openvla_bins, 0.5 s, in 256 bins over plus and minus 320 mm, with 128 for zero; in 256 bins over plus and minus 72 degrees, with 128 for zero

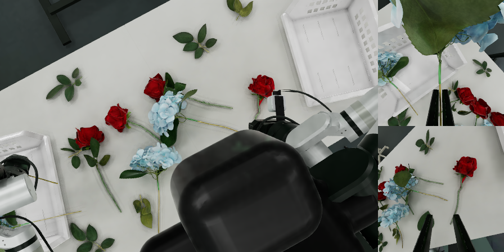R 204 3 1009, -30 -23 92, 95 -2 31, 35. L -473 128 959, -33 -11 94, 29 -96 -2, 4. Camera 1175, 0 -16 -99

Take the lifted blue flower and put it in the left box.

131 131 157 132 155 144 104 105 141 154 114 119 116 0
